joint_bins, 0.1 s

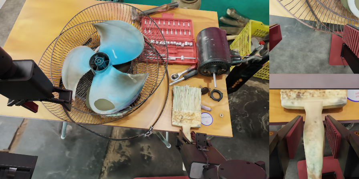R joints -23 110 25 -74 23 109 107, 310 51 19, 53 -8 -85, -14 -99 0, 33. L joints 50 72 -96 -112 -48 143 -50, 374 463 132, -1 -2 -100, 2 -100 2, 86. Camera 204 249 643, 41 -4 -91, -3 -100 3

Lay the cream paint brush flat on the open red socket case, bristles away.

128 128 128 128 128 128 128 0 128 128 128 128 128 128 128 255
